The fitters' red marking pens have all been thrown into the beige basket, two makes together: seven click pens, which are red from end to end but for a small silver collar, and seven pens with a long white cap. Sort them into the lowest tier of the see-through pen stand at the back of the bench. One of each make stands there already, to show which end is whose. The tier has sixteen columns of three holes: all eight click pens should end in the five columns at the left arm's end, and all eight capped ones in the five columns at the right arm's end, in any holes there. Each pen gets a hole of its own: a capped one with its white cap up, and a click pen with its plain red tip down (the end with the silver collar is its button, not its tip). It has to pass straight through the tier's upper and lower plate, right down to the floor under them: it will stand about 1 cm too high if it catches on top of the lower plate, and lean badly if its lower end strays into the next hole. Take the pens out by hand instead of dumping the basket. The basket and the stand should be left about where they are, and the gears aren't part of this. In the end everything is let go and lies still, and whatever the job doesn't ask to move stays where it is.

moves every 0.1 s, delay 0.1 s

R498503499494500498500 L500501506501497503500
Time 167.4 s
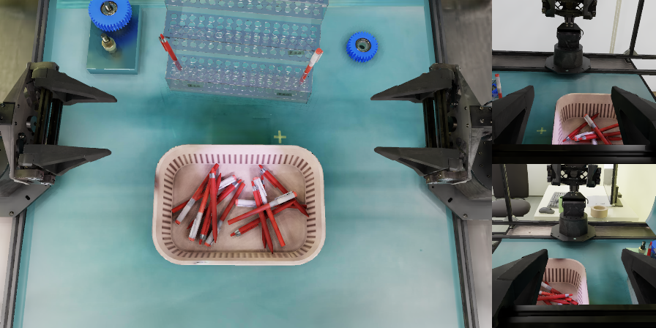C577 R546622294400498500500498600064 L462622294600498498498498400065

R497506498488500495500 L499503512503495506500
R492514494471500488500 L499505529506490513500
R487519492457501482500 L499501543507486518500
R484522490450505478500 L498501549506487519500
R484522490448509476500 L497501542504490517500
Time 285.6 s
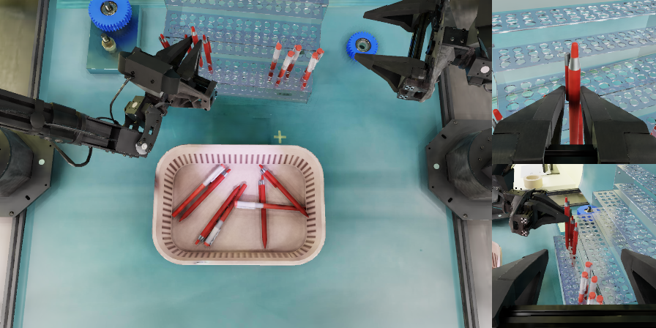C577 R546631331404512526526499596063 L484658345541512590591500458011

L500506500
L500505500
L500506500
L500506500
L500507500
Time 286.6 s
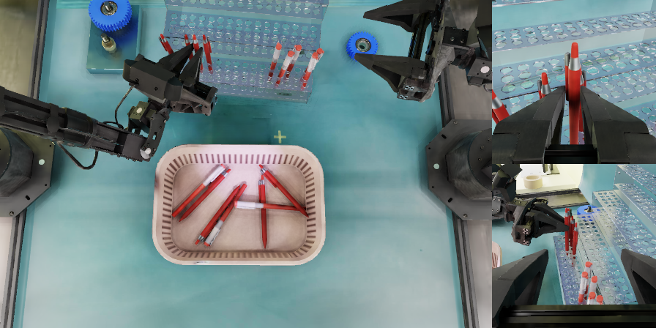C577 R546631331404512526526499596063 L484664344541512590591500458011

L500507500
L500507500
L500506500
L500506500
L499507500
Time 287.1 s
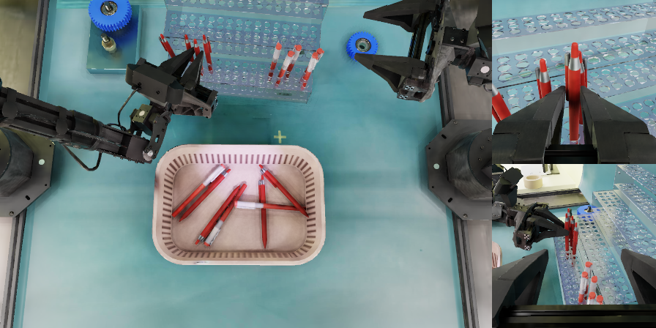C577 R546631331404512526526499596063 L484667344541513590591500458011

L499506500
L500507501498500500490
L501507502497500500490
L501506503
L500503501
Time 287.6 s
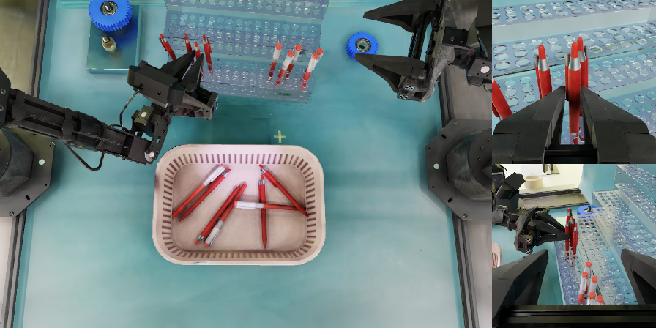C577 R546631331404512526526499596063 L484671345541514590591500458011

hold
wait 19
L500499501500500499514
L501499500500500499505
hold
hold
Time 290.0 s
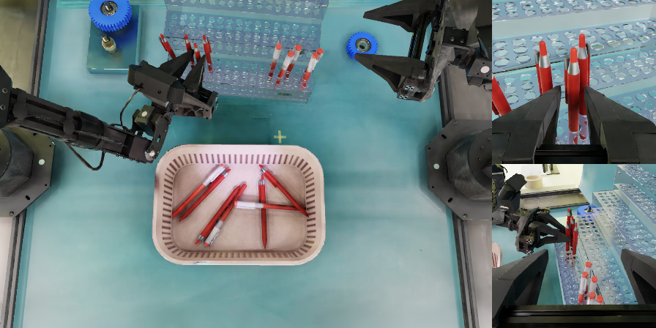C577 R546631331404512526526499596063 L484671345541515590591499458018

hold
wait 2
L498498497498500501500
L497495494497499502500
L494490484492501503500
L492486475487502503500
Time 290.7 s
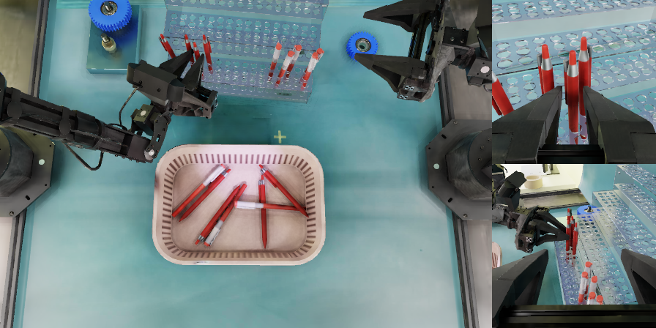C577 R546631331404512526526499596063 L483670344540518590591498459016

L499486470478510491500
L506489469471516479500
L514490470463518472540
L519491471458518471540
L520492471456516477535
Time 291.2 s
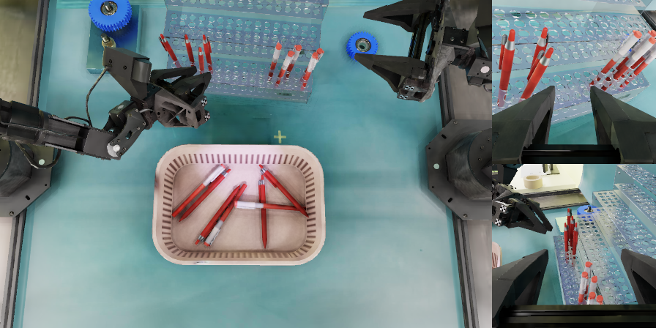C577 R546631331404512526526499596063 L488662331564536568576455453038

L520494471457515483515
L521498469458513492506
L523499469459511499500
L525499470461508506500
L523500472465506509500
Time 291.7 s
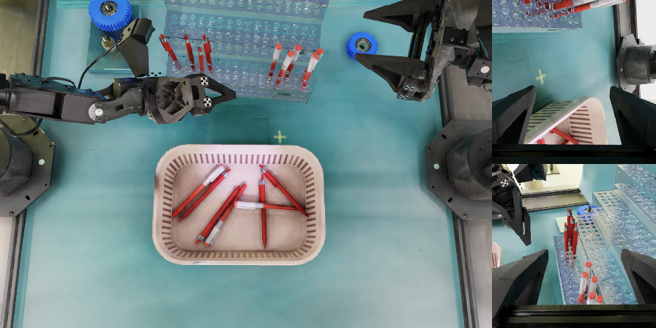C577 R546631331404512526526499596063 L497660317581553524557418489062

L516502482477503510500
L516505482482501517500
L519505479481500522500
L522506475483497527500
L522507472486494529500
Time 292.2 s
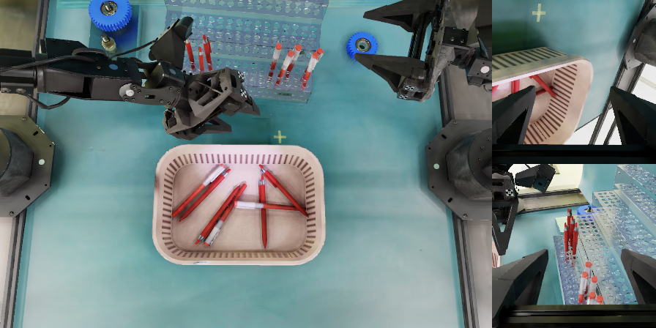C577 R546631331404512526526499596063 L505659308571570500569430520062

L522510470493490530500
L521513472499487529500
L520514474505483527500
L519514476510480524500
L517512478514477519500
